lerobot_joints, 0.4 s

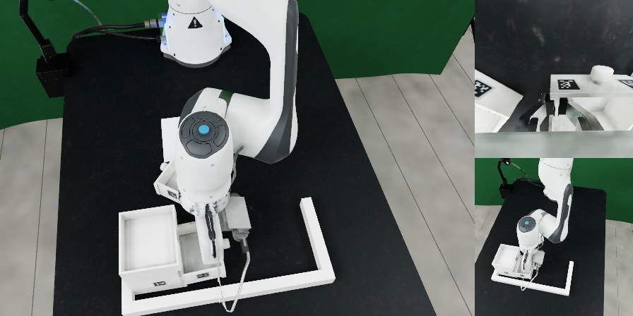R joints 23 35 -24 -131 29 161 108, 509 -52 44, 0 -6 -100, 100 2 0, 5. Camera 853 -56 776, -54 11 -83, 19 98 0
{"j1.pos": 23.0, "j2.pos": 34.5, "j3.pos": -23.6, "j4.pos": -130.8, "j5.pos": 29.3, "j6.pos": 161.1, "j7.pos": 108.2, "grip.pos": 6}

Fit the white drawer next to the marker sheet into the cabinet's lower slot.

{"j1.pos": 19.2, "j2.pos": 34.9, "j3.pos": -20.4, "j4.pos": -130.4, "j5.pos": 30.6, "j6.pos": 161.9, "j7.pos": 103.3, "grip.pos": 0}
